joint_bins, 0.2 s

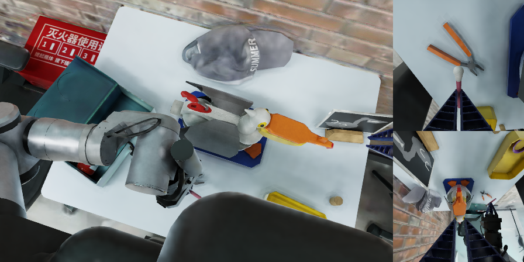R joints -36 -72 19 -82 -118 85 9, 370 -257 236, 2 65 -76, -100 3 0, 16. L joints -38 47 -56 -133 55 90 -66, 187 74 82, -5 -15 -99, 96 -29 -1, 7. Camera 128 35 872, 25 8 -97, 29 -96 0

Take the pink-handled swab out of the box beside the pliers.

128 128 128 128 128 128 128 40 136 113 121 121 105 136 91 0
